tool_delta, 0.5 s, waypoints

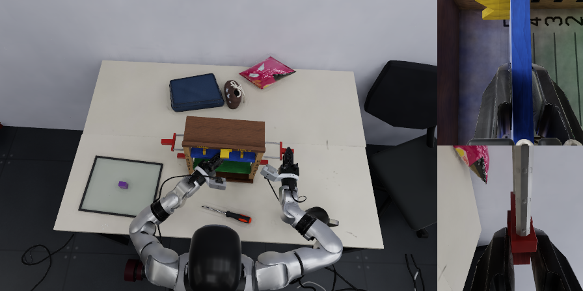R 253 908 397, 8 0 100, 0 -100 0, 16. L 32 896 377, 71 1 71, 0 100 -1, 13. Camera 1096, 2 91 42, 100 -2 0

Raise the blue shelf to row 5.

R502512500501501501485 L499498500501499500487
